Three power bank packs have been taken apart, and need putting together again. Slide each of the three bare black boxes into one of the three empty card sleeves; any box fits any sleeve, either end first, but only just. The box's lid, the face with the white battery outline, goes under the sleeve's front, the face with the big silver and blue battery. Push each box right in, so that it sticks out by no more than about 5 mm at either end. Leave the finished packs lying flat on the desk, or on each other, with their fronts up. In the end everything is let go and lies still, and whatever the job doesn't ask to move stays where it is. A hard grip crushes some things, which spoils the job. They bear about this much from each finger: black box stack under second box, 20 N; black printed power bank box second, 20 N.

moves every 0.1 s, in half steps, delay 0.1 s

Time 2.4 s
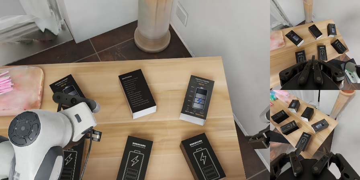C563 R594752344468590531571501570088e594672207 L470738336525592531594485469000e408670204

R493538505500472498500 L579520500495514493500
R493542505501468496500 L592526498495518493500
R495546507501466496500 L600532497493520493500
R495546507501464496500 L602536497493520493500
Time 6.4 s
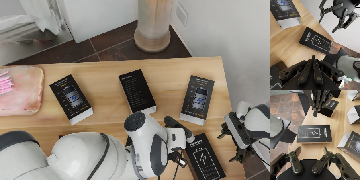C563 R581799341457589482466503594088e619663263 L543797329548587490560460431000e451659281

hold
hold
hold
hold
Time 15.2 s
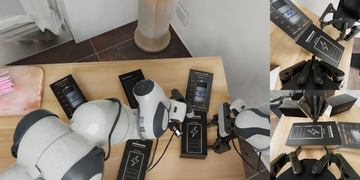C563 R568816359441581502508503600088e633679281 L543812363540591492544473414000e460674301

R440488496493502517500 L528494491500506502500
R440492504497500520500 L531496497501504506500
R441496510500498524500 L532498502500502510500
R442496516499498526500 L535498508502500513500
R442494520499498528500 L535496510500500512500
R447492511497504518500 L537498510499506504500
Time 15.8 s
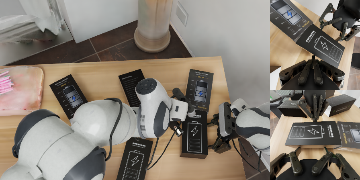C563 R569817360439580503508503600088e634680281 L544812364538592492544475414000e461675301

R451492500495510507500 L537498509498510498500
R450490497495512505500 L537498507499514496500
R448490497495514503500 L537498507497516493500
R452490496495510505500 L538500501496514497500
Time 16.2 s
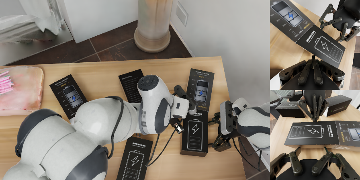C563 R569817362439579505512503599088e635682281 L544812366537592491542475413000e461676302

R456488496497506508500 L539500497498510500500
R460488497496504510500 L544500493500508502500
R462486497496504511500 L546500492499506504500
R456488509496506513500 L543500497499510504500
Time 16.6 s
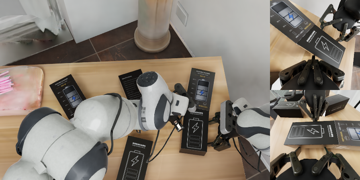C563 R570817363439579507515503599088e635682281 L545812368538592489539474412000e461678304

R452490518497508516500 L542500501500510502500
R445490523497508516500 L538500505500510502500
R443490527497508516500 L535500506500510502500
R438488528497508518500 L531498507500512502500
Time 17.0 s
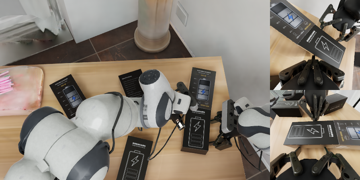C563 R571817364440580508516502599088e635682282 L547813370538592489537473411000e462679305

R436488527497508518500 L531498507500512502500
R436488529497510518500 L531498507500512502500
R436488529497510518500 L531498507499510504500
R436488529499510520500 L529498507501510504500
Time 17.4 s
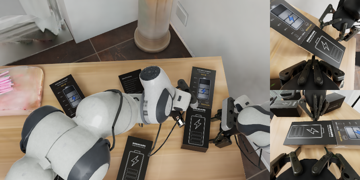C563 R572818366441580509518502598088e635682283 L547813373538591488535473410000e462681307

R435488523499508520500 L528498501501510504500
R436488519499506520500 L527498495499508504500
R434488515497506520500 L526498490499508504500
R435488513497506520500 L526498488499506504500
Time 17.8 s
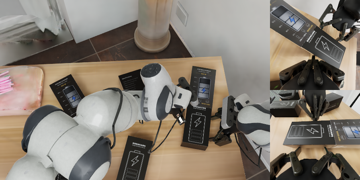C563 R572818368441580510519502598088e635682284 L548813375538592487534473410000e462682308

R433488513497506520500 L526496488499506504500
R433488513497506520500 L527496486499506504500
R433488513497506520500 L527496486499506504500
R433488513497504520500 L527496486501506504500
R460492509498504514500 L506498491501506504500
R485498505498504510500 L485498495499504506500
R507488493497502506500 L467488492499504504500
R529480483498500502500 L451480489
R534464478 L443464490
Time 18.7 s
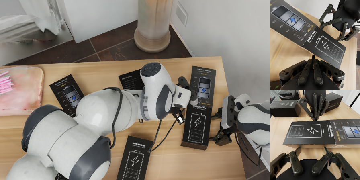C563 R573818368441580510520502598088e635682283 L547813375538592487533473409000e462682308

R537450474 L440450485499504506500
R525434476496500499500 L449434481499502508500
R514428476 L457426476498500512500
R502438498492504497460e473460469 L469436468502506511500
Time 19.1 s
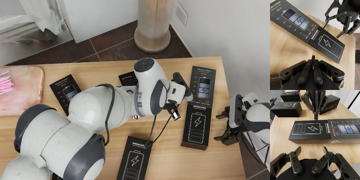C563 R578812367441580510519502598088e635680278 L543808378539591487533473409000e459679307

R494450521489508496460 L476452465506512511500
R487462549487512494460 L482466454510516510500
R488468571487514494460 L490474443512522510500
R487474563489512496460 L489482449510520510500
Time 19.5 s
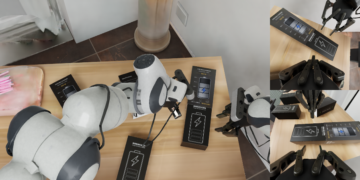C563 R579806372444582510522502598051e632676277 L543801375539591488529475407000e457675304

R488478569489512494460 L491482450513520508500
R492480572487514494466 L489482449513520508500
R492480580487516494482 L489482445515522509500
R491482588487514494492 L492482442517524509500
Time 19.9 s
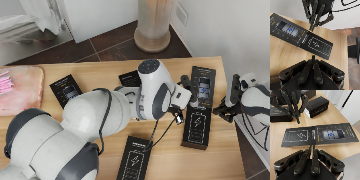C563 R578804383448585511527504596004e628676285 L546799370538592488521479404000e457673301

R490484594489514494500 L492482440517524509500
R489486596489514494500e476518567 L494484440517524507500
R492488570490512498500e485516548 L486486453513518508500
R492490570490512498500 L486490455513520508500
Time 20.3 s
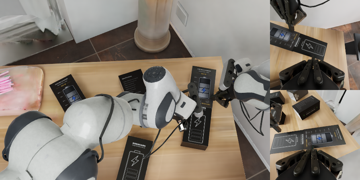C563 R577802397453588511532505595000e623676295 L549797363537592490511485402000e457670298

R491496574490512498500 L486490453515520509500
R491498586490514498500 L489490449515524507500
R488500569490512500500 L488490455513518508500
R485500575490512500500 L488490453513518508500
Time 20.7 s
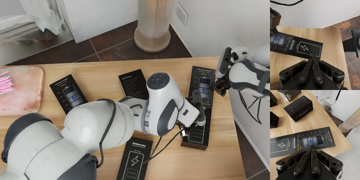C563 R577801407458590512537505593000e619677301 L551797358537593491502489401000e457669296

R488502581490514500500 L488492451515520509500
R490504592490514498500e495556562 L491492448517522507500
R488504602488516498500e492564570 L494494442517524507500
R485504607488516498500 L494496440517526507500
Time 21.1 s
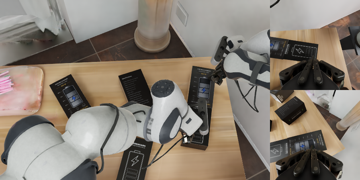C563 R576799418463592511542506591000e615680309 L553797352536593492493494400000e458668294

R488504605488518498500 L492496442517526507500
R489504608488518498500 L494500444517526507500
R491502608489518496500 L493504446517526505500
R494504580492514499500 L489502459515518507500
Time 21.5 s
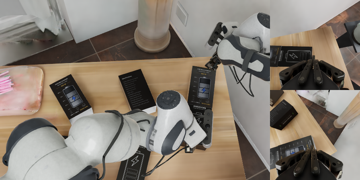C563 R575799432468594510548507587000e610687317 L557798345535593493482500402000e459667292

R494528556496510501500 L490524476510510504500
R498554532499506504500 L494546489504504501500
R501566506499504506500e526552517 L494556501
R499566494499504506500e529542509 L495564507
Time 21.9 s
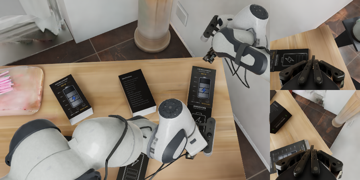C563 R574802439471595510550506586000e607692323 L558801342535594495477503403000e460668292

R495540481499506506500 L493550517499502504500
R493512468499508508500 L496532524499504506500
R492494462499508508500 L500512533501504506500
R489484459499508508500 L500502536503506507500
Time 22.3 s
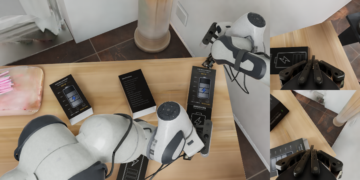C563 R574809437470595510550507586000e609696324 L557809344535594495477503403000e462672296

R488480455499508508500 L499500542503506507500
R484480453499508508500 L498502546503506507500
R483482444499508506500 L500504559501506506500
R482484438497508506500 L500508569501506508500
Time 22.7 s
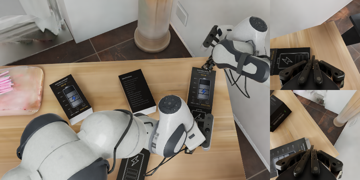C563 R573808434468594511551508586000e611693322 L559808349535593495477503403000e463674298

R481486432497506506500 L503508578501504508500
R484486430497506506500 L503510578503504509500
R486488441497506504500 L502510559503504509500
R487488445497506504500 L502510549503506509500
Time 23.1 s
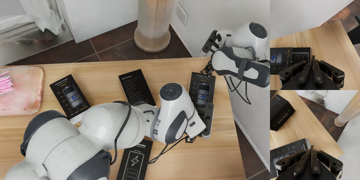C563 R571808427468594511551507585000e612689318 L560808359535593494477503403000e464677301

R489488449495506503500e520476469 L501508543503506507500
R488488455497506506500e519480471 L497506538503506509500
R489488459497506506500 L494506535503504509500
R492492462497504504500 L493506531505504509500
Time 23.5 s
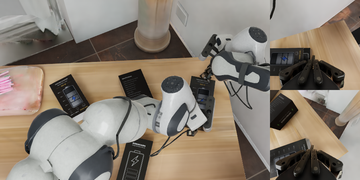C563 R570808423468594511552508585000e613687316 L562808365536593494477503403000e465681304

R492494464495504503500 L491508527505504509500
R492492466496504501500 L490508523505504509500
R492494466496504501500 L488510520505504509500
R492496466495504503500 L488510520505504509500
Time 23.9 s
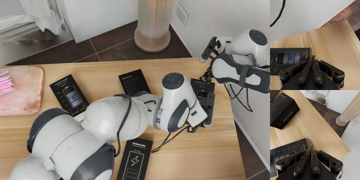C563 R570808420467594510551509585000e614686315 L562808368536593495477503403000e465682305

R492498462493504503500 L488508522505504509500
R492498464493504503500 L488506522505502507500
R492498464493504503500 L488506524507502507500
R492498464493504503500 L486506524507502507500
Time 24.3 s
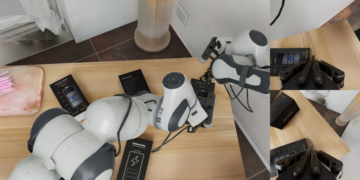C563 R570808420467594510552509585000e614686314 L563809368535593494477503403000e465683306

R492498464493504503500 L486506524507502507500
R492498464493504503500 L486506524507502507500
R492498464493504503500 L488506522505502507500
R490498464493502503500 L488504522505500507500
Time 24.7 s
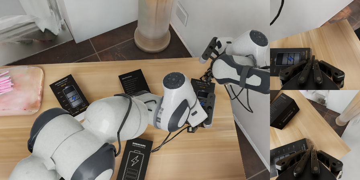C563 R570808420467594511552509585000e614686314 L562809368535594494476503403000e465683306

R490498466494500501500 L488504524505500505500
R489500468494500501500 L490504525507500505500
R489500468494500501500 L489504527507500505500
R489500468494500501500 L489504527507500505500
R491502492494500499500 L484496511507496507500
R491506517494498499500 L478488496507494507500
R489490529494498501500 L479474482505492507500
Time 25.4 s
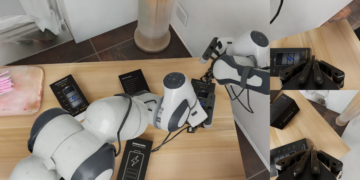C563 R570808420467594511552509585000e614685314 L562809368535594494476503403000e465683306

R487476538493498505500 L479462468503492505500
R495444538495498505500 L475436457503494507500
R504418535497500504500 L470414448501496508500
R499420520499500506500 L459414454499494506540
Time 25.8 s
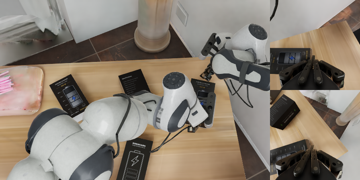C563 R570804422468595508550509586000e613685315 L562805368535593495478504403000e464680304

R491430503499498506500e510484477 L445422464495490503540
R478438488499496508500e510482475 L422438484496486501540
R465444482499494508500 L405448498496484499540
R467456480499496508500 L411462497496486499540
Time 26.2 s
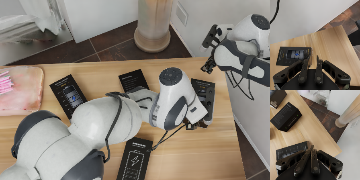C563 R568795424468594509549509587000e613683313 L558794368536593498481505402033e460673299

R461462479499494506500 L409466498498486500540
R455464476499494506500 L409468496498486498535
R448462475499492508500 L407466500498484498522
R459466479497494508500 L422472494498488498510
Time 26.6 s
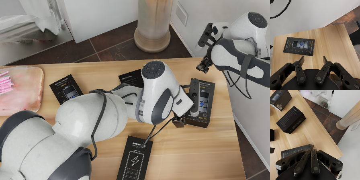C563 R562791423466594508545508589000e613681311 L546790373537593500490504401082e453668298

R454470482499496508500 L419474496500488498500
R450474485499496508500 L417476500500486498500
R440478485501494508500 L408478502498484498500
R449480489501496508500 L423482497498488498500
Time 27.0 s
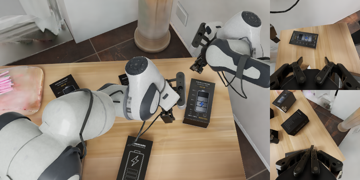C563 R556788421465593507541509591000e612680311 L535788377539592502497504400087e448665296

R444484492501496508500 L419484500498486498500
R440488496502496511500 L416486502498486498500
R430490496502496513500e503512509 L410486507500484498500
R438492497502498513500e505512509 L425488499500486498500
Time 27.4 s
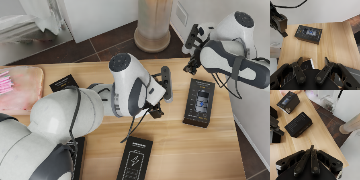C563 R549787419463593506538509592000e611680311 L524787382540592505504503400087e444663295

R438496497502496513500 L421490500500486498500
R437504501502496513500 L418492502498484498500
R431510502502496513500 L409494509498484498500
R438510505502496511500 L422494503500486498500
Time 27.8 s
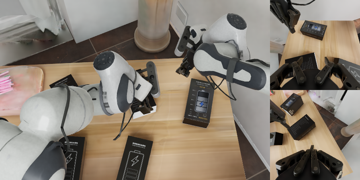C563 R542787416462592505534509594000e609680312 L514787387541591508512503401087e441662295

R438514505502496511500 L422502507500486498500
R440520506502496511500 L423508509500486498500
R438524505502494511500 L418516514498484498500
R448524507501496508500 L431514510498486500500
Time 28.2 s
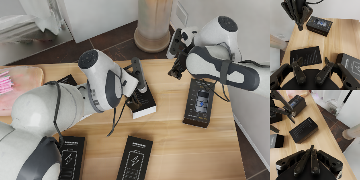C563 R534789415460592504530509595000e608680314 L503788392542590511520503402087e438662296

R450528508500496510500 L433520513498486500500
R456528509500498510500 L439522510498486500500
R458526509500498510500 L446526509498488498500
R462524510500498510500 L450524506498490498500
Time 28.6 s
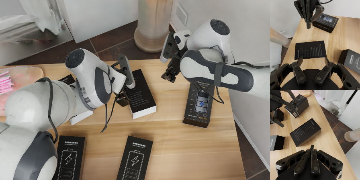C563 R528792413459591503527509596000e607682316 L493791396542590513527502404087e436662298

R465520512503498509500 L459520501498492500500
R471518513503500509500 L468518498498492500500
R475516514501500508500e513534519 L476516496498494500500
R480514513501500508500e515534519 L483516495500494500500
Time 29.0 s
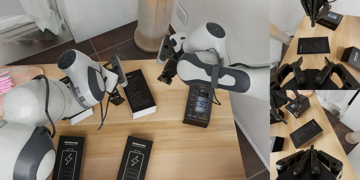C563 R525795412458591502525509596000e606684318 L487794398542590514531501405087e434663300

R480514513501500508500 L483516493
R477512514501502508500 L485516493500496500500
R477510514501502508500 L483514493498496500500
R477510514499502508500 L483512493
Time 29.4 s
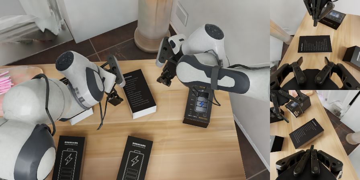C563 R524797412458591501523509597000e607686319 L485796399541590515533501406087e434664301

R479508515499504508500 L487508494
R483506517499504508500 L493504493
R485504518501504508500 L497502491
R487504518501504508500 L499502492
